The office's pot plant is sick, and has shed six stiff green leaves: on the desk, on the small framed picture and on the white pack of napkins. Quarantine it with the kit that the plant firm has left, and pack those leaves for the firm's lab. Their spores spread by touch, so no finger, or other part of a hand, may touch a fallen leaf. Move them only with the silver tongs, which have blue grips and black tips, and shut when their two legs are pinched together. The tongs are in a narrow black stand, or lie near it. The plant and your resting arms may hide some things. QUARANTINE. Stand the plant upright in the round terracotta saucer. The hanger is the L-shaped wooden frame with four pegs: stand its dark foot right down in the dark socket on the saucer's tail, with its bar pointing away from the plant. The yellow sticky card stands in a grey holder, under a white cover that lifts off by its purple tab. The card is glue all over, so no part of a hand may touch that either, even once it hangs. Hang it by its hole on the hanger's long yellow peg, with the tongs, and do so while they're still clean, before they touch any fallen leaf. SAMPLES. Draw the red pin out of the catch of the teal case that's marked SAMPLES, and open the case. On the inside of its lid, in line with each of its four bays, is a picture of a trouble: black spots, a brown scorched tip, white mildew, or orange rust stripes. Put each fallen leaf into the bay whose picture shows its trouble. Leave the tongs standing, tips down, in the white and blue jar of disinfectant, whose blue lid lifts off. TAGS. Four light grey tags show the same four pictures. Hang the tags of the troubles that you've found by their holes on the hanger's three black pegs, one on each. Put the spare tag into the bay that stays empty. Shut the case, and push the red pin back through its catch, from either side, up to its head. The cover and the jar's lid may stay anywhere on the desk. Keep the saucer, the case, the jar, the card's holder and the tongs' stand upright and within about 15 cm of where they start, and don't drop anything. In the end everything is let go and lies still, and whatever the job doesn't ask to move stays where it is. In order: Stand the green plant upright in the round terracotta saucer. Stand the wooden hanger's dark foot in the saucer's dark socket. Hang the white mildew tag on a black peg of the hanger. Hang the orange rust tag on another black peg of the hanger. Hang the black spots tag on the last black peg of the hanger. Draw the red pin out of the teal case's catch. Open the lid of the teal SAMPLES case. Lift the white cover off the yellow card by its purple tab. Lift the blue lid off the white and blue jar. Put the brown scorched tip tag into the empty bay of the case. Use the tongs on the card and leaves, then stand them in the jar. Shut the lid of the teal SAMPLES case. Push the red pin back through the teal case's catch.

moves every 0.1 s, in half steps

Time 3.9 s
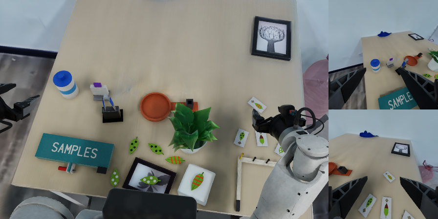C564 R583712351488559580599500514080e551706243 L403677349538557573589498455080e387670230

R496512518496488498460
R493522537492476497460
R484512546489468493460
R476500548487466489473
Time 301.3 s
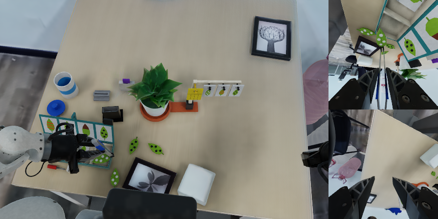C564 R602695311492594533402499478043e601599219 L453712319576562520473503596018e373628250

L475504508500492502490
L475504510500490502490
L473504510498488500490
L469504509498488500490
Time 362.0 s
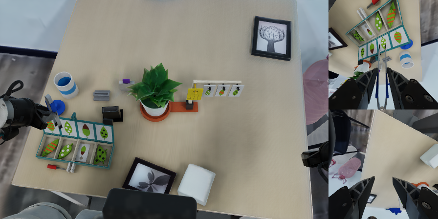C564 R602695311492594533402499478043e601599219 L416697344536584541419506559022e374643240

L494484527496500500500e493472533
L490492525
L492490527496498502500
L494490525496498502500
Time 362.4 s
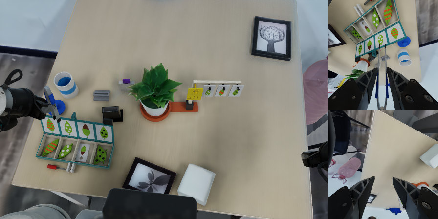C564 R602695311492594533402499478043e601599219 L415695349535585539419507558022e373640247

L496490526
L494494529498498500500
L495498531496496500500
L495498531
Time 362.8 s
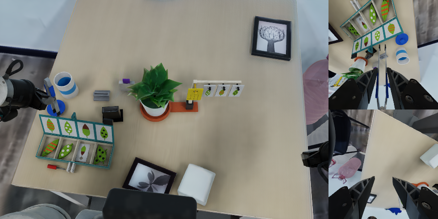C564 R602695311492594533402499478043e601599219 L414694355534586538418508557022e373638253

L494498529
L494500529498496502500
L494502529
L494504529
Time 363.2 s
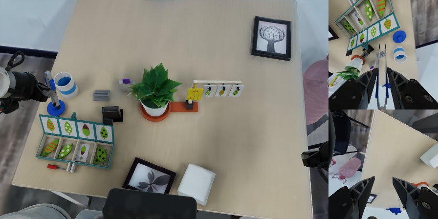C564 R602695311492594533402499478043e601599219 L413694361533587538417507556022e373636259

L495504531500496500500
L496504528
L496506526500496502500
L494506529
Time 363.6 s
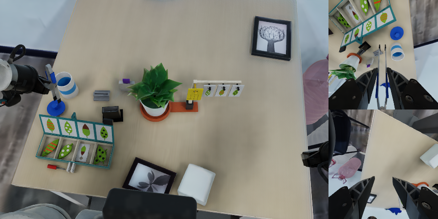C564 R602695311492594533402499478043e601599219 L413694366531587539416506554022e374635264

L496506528502496502500
L494506529502494500500
L496508524
L494506527500496502500
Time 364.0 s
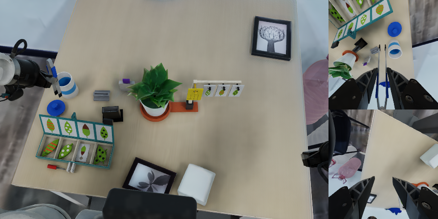C564 R602695311492594533402499478043e601599219 L412695372530586541415505552022e375634269

L494506529502494502500
L494506529504494500500
L494508529502494500500
L494506527502494502500
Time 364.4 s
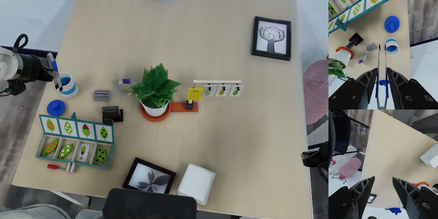C564 R602695311492594533402499478043e601599219 L411695378528585544412504548022e376633272

L496504526502494502500e505510518
L496504528504494500500e505512518
L494508529504494500500
L494508525
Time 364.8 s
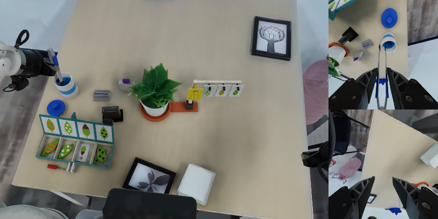C564 R602695311492594533402499478043e601599219 L411696383526584547411502545022e377635275

L496504524502496500500
L496502518
L497502516502496500500
L498500518504494502500
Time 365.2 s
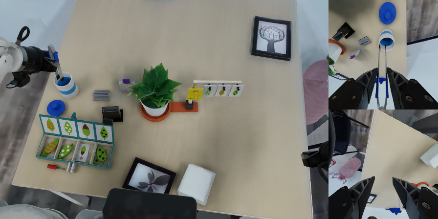C564 R602695311492594533402499478043e601599219 L410696388524583549410501543022e378635278

L497502516
L497502514502498500500
L497502514502496500500
L497502514
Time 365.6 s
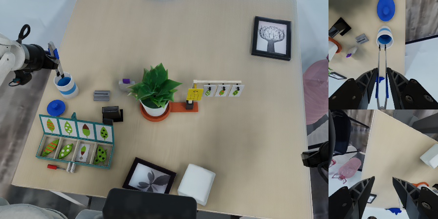C564 R602695311492594533402499478043e601599219 L410696390523583551409500541022e379635280

L499500512502498500500
L497500510
L497502510502498500500
L497502510
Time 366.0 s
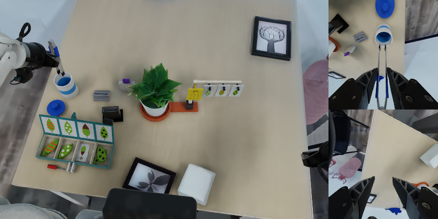C564 R602695311492594533402499478043e601599219 L410696392522582552408500540022e379635281

L497502508502498500500
L499504506
L498508504e502490504
L498508504e502490504
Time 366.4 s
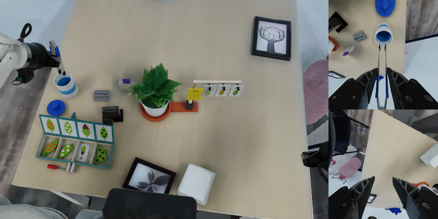C564 R602695311492594533402499478043e601599219 L410698393522582553408500539022e380634282

L494506504500496500500
L496506504
L496510502
L496510502
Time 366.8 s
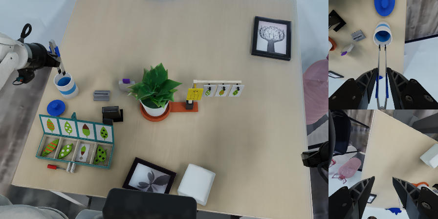C564 R602695311492594533402499478043e601599219 L409699394522581554407500538022e380634282

L498506500
L498504500
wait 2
L498514498
L498524496500502500500
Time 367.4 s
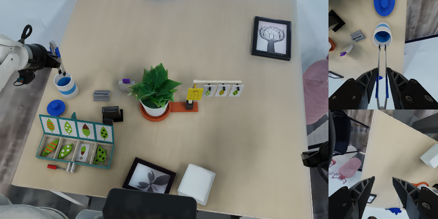C564 R602695311492594533402499478043e601599219 L409701394522581554408500538022e380634282

L498532494
L496532494
L496528494
L496528494
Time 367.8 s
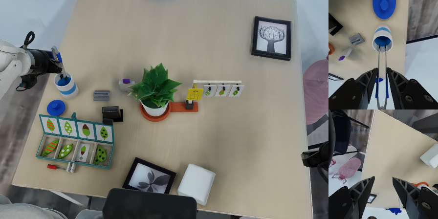C564 R602695311492594533402499478043e601599219 L409706393523581554408500539022e380635283

L496530494
L496528494
L498526496
L498524496
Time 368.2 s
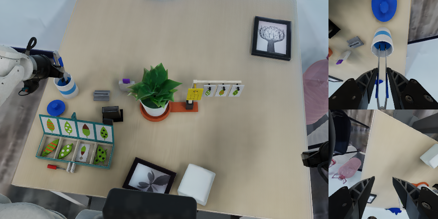C564 R602695311492594533402499478043e601599219 L408711392523581554408500539022e380636283

L498522494
L496520496
L496518498
L498516498
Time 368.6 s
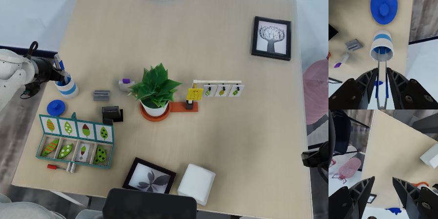C564 R602695311492594533402499478043e601599219 L408715392522581554408500539022e380637283

L498514496
L498514496
L498514498
L498512498
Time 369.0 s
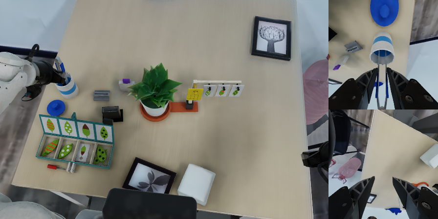C564 R602695311492594533402499478043e601599219 L408717391522581554408500539022e380638283

L498508498
L498508498
L498510500
L498512498
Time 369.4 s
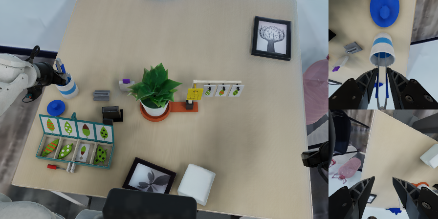C564 R602695311492594533402499478043e601599219 L408719391523581554408500539022e380638283

L496510498
L496510498
L498510498
L500512498
